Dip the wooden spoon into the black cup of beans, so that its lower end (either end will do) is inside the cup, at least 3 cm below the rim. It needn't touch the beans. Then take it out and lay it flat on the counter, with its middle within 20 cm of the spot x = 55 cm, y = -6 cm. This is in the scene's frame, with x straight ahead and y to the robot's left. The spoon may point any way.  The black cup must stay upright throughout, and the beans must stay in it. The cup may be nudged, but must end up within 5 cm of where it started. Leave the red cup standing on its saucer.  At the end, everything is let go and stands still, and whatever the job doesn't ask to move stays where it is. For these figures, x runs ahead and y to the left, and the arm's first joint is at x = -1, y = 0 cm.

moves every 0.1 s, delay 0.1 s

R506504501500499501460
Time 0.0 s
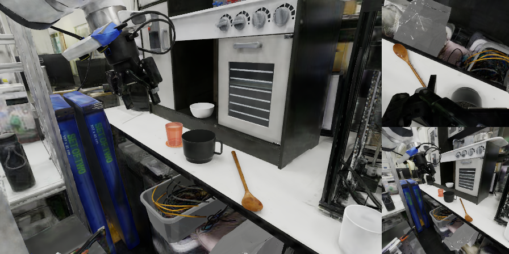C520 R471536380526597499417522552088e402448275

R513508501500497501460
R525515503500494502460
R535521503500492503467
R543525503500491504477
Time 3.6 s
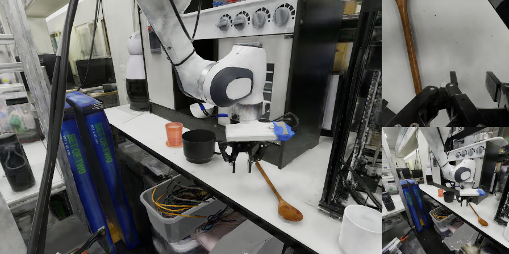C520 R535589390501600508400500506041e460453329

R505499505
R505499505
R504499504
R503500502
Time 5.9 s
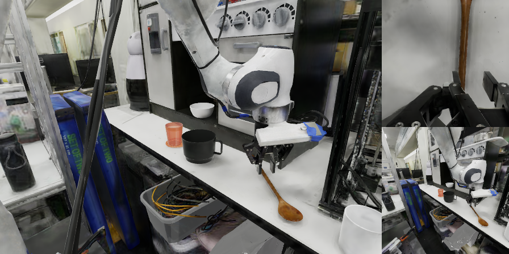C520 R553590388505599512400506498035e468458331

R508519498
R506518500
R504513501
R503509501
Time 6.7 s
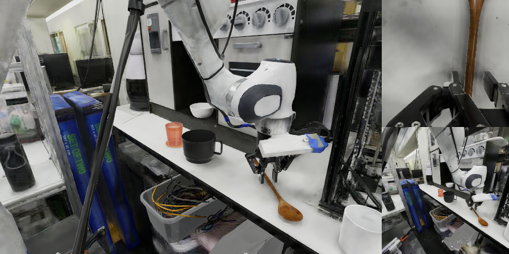C520 R555597387505599510400505498035e472462333

hold
hold
R501500500500499500466
R500501500500500500466
R500501500500500500469
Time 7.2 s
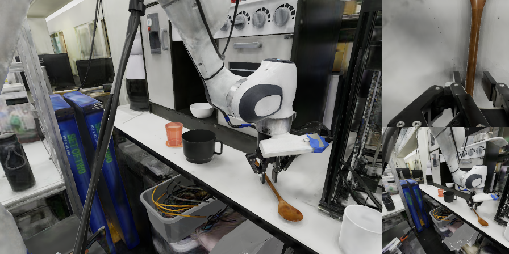C520 R556597388505599510400505498026e472462333

R500501500500500500479
R500501500500500500489
R500500500500500500490
R496490498500500500490
R492479495500500500490
R481458496
R471437497
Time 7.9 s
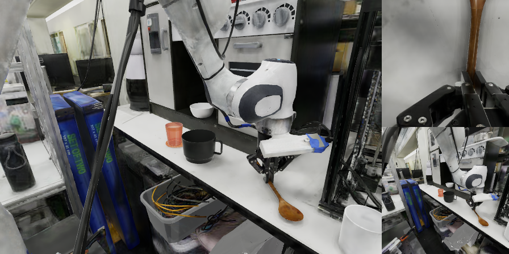C520 R556596388505599511400506497011e471461332

R461423501493498499490
R462438498492498499490
R458440499487497498490
R458446498482496497490
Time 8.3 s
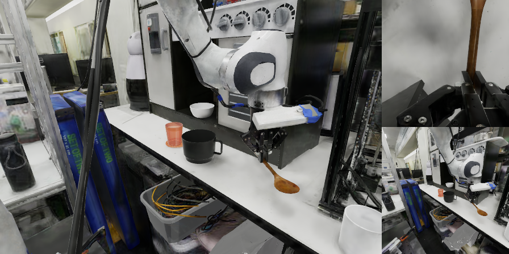C520 R550579391507599508401508492011e463454328

R459445499477494496490
R460441503475493495490
R463439507474492494490
R465439509474492493490
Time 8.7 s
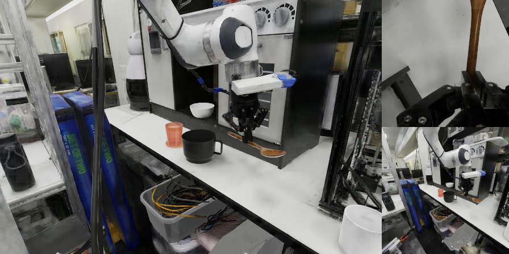C520 R538564394511599488402508480011e454449327

R467440510474492492490
R467442512474492492490
R467443514473492491490
R471455514477494492490
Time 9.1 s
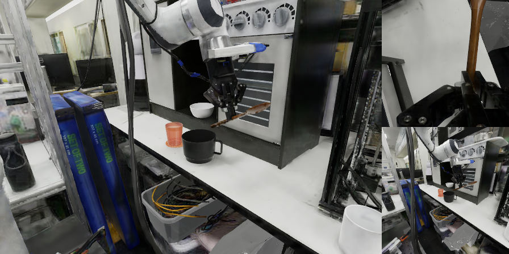C520 R527548399519592466406507466010e448448329

R478470514481496493490
R485482511485499494490
R491489507488500495490
R495490504490501495490
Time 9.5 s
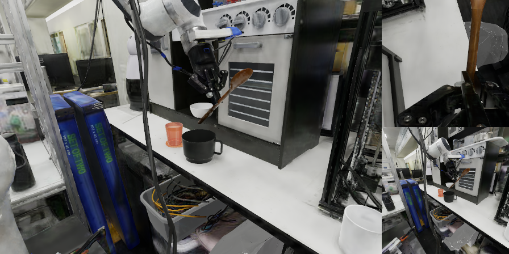C520 R519539404527584453410505457011e446450334

R497494501492501495490
R499496499493501495490
R499499497493501495490
R499501497494501495490
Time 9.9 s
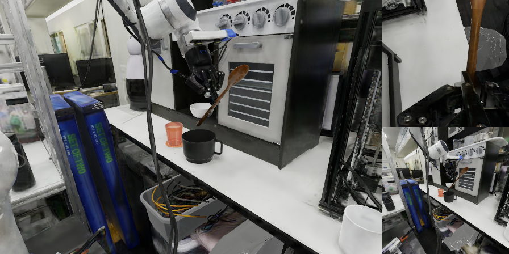C520 R518540406529581449411503454010e446452338

R499502497494501496490
R498499497495502496490
R499496497496503496490
R499492497497503496490
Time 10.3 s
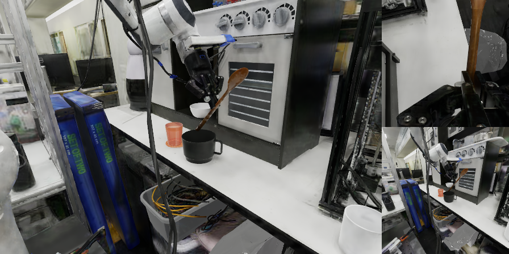C520 R518543406530579447412502453010e447453340

R499491497497503496490
R499490496497503496490
R499491496497503496490
R499493497498502496490
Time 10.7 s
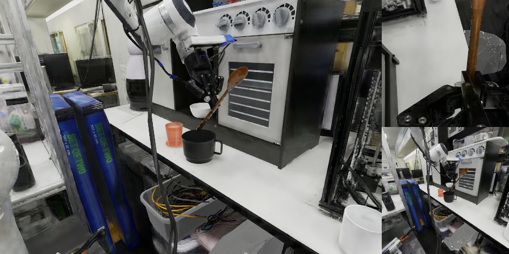C520 R518542406530578445411502454010e447454341

R499496499499501497490
hold
hold
R502500498
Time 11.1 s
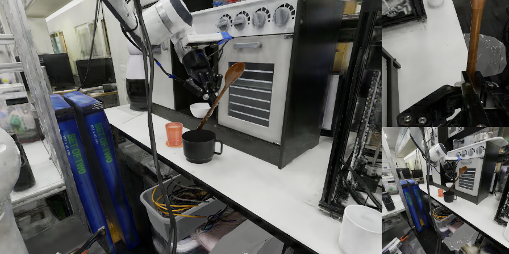C520 R517541406532576444411504455010e446454341

R502500498
hold
hold
hold
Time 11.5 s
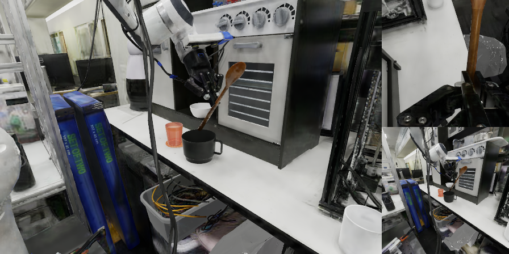C520 R518540405532576444411504455010e446454341

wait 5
R499506502
R498511504
R496522508
R495531512
R494539515
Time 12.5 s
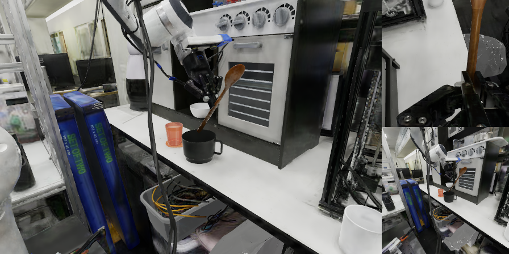C520 R517543406532576443411504454010e447455342

R493543517
R492544517
R492542518
R493534516
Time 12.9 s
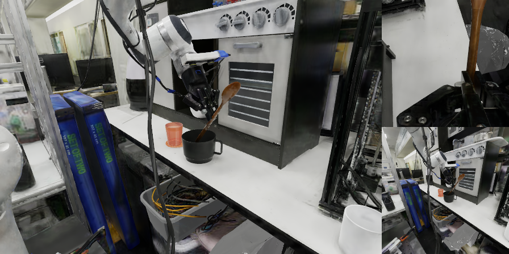C520 R516555409533575443412503454010e448458347

R495527515502502500490
R497516513503502500490
R498508511503502500490
R498504509503502501490
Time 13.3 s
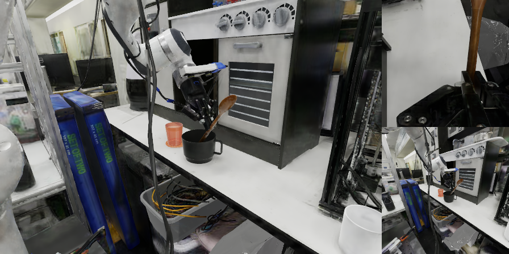C520 R514562411533575442411503454010e449462351

R498502508503502501490
R499492503503502501490
R501483498504502501490
R507471490511504504490
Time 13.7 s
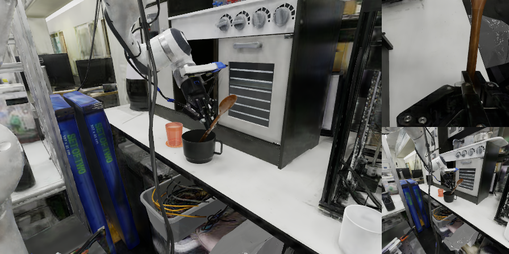C520 R515561412533575443411504454010e449461350

R512461482517505507490
R521466476523506509490
R526474471526505511490
R527494470527505511490
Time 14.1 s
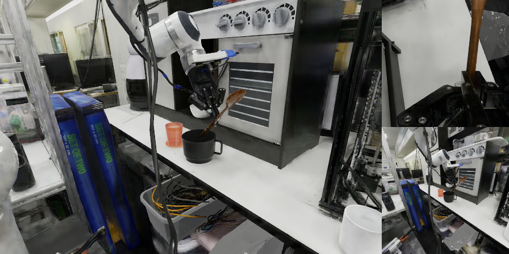C520 R521553410527584453409507460010e450456343

R526510472526505511490
R523524477526504510490
R520531482526504510490
R517535485526504509490
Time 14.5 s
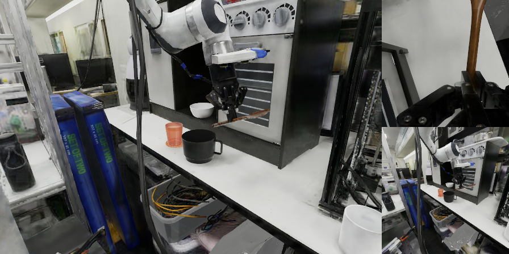C520 R532555404516596476405508469010e452450331

R515535487526504509490
R513536489524504508490
R512536490522503507490
R511539492515502504490
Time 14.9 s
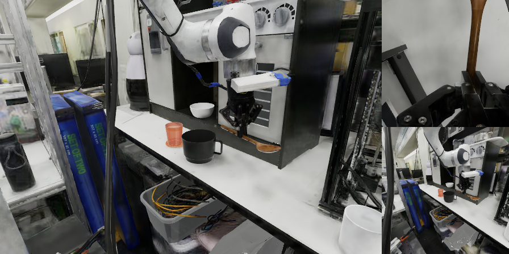C520 R538567401506600500403506476010e456450328

R510543495509500502490
R507546499505499501490
R505548502504499501490
R504548503503499501490
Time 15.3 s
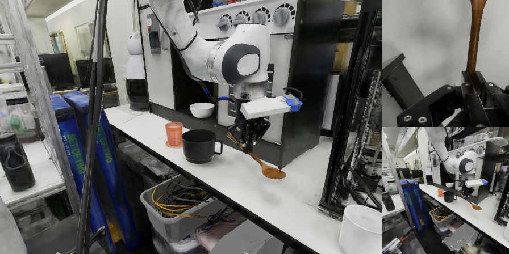C520 R542579398504600509402506479010e461453329

R504548502
R503540502
R503532502
R502520503502498500490
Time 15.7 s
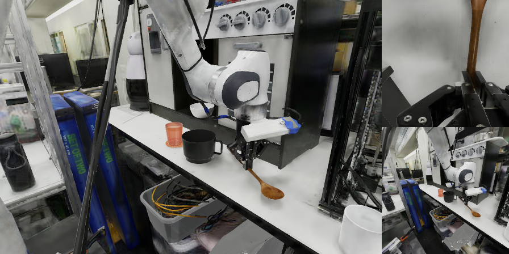C520 R542593398503600509402505479010e466458333

R503511504503498500490
R503504504503498500490
R502502504
R502502503
